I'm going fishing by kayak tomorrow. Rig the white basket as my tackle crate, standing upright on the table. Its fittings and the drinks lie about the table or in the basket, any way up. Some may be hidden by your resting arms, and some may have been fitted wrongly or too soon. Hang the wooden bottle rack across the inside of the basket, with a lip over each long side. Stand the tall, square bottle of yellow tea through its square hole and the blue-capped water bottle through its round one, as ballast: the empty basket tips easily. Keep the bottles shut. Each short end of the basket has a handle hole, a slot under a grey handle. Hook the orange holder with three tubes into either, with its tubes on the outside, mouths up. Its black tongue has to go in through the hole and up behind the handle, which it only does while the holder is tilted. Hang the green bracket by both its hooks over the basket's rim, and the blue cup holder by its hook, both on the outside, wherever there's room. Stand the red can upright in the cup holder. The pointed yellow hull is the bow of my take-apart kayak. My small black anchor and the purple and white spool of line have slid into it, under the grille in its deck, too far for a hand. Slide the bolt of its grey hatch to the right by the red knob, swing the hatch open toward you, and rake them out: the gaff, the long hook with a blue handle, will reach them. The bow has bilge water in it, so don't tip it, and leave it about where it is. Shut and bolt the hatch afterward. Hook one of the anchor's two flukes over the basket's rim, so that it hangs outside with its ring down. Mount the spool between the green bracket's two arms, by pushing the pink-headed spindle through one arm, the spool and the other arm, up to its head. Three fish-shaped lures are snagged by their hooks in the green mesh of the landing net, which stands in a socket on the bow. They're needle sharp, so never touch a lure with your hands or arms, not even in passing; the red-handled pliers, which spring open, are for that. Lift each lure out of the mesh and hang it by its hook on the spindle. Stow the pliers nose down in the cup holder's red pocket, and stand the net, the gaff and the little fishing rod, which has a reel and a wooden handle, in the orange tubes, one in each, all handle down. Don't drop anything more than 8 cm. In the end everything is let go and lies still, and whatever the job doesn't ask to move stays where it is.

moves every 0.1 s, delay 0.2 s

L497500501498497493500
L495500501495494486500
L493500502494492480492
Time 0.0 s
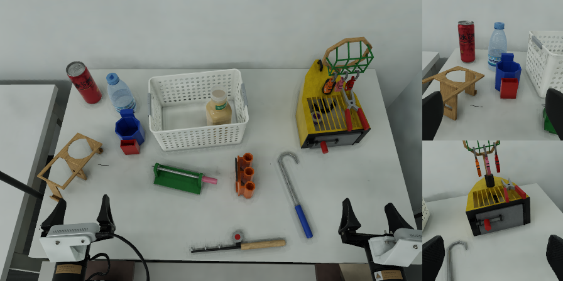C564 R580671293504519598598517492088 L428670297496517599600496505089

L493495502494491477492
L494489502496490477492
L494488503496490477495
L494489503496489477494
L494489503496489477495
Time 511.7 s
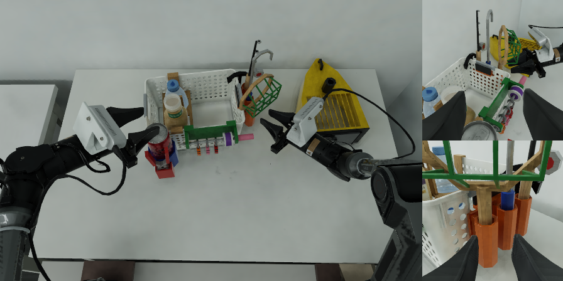C564 R534687357430517569570501571028 L467639328577529557560499420049

R510483487500505500500
R511482487498505498500
R513486487495506497500
R513491487493506496500
R510499491493504497500
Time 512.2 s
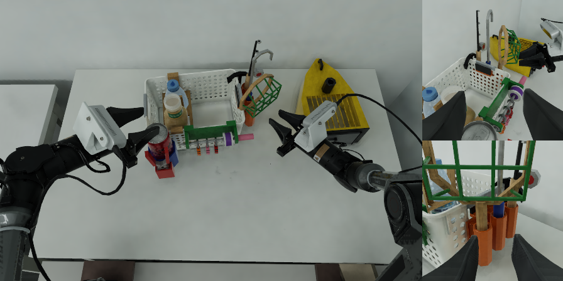C564 R538678352437516576576498564028 L467639328577529557560499420049

R507506495494502498500
R505511497495501498500
R503512497496500498500
R502512497496500498500
R502511497497500498500
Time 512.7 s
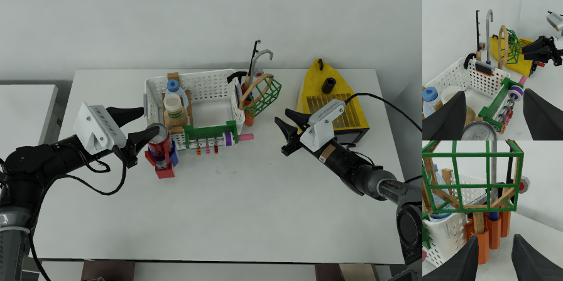C564 R540675350440519578579500561028 L467639328577529557560499420049

R502510498497500499500
R501507499
R501504500
R500504500
R500503500
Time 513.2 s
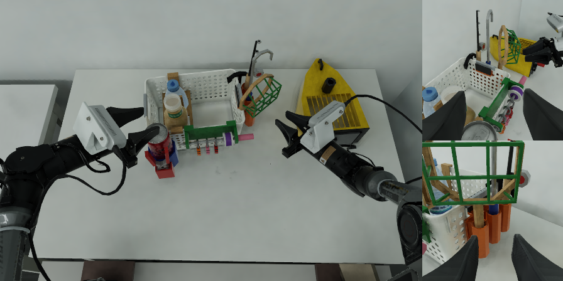C564 R541677350440521577579500561028 L467639328577529557560499420049

hold
hold
hold
hold
hold
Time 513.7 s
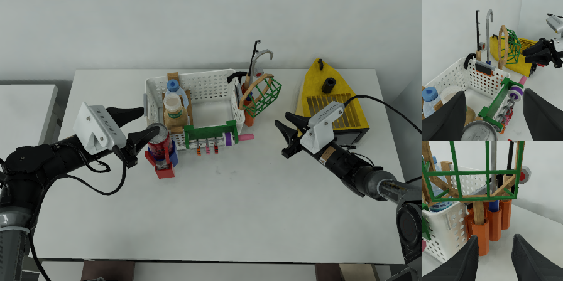C564 R541678350440522577579500561028 L467639328577529557560499420049

hold
hold
hold
hold
hold
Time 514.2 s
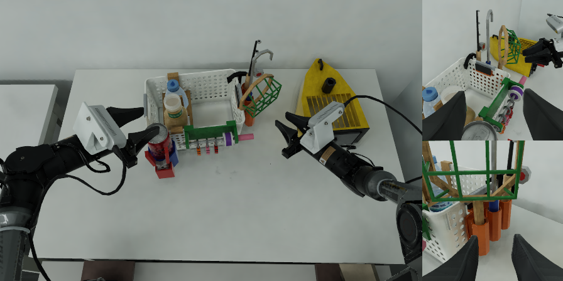C564 R541678350440522577579501561028 L467639328577529557560499420049

hold
hold
hold
hold
hold
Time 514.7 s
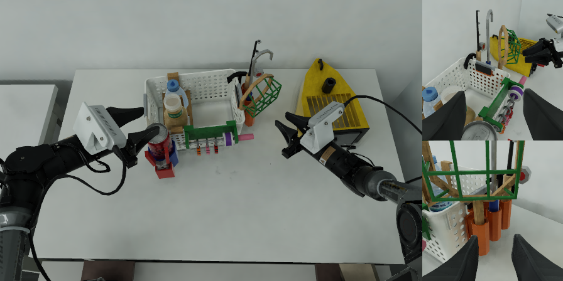C564 R541678350440522577579501561028 L467639328577529557560499420049

done
